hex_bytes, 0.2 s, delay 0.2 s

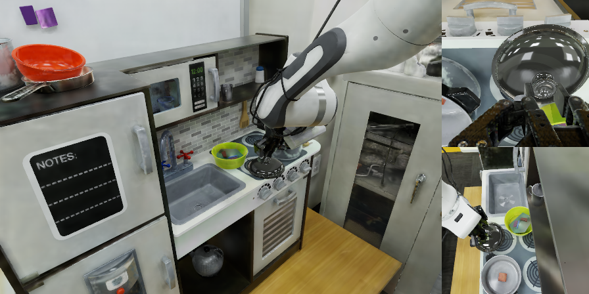R 119 464 772, -22 94 26, -77 -1 -64, 28. Camera 584, -2 48 88, 100 4 0

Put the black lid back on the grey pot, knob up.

76877E715800800800FF0
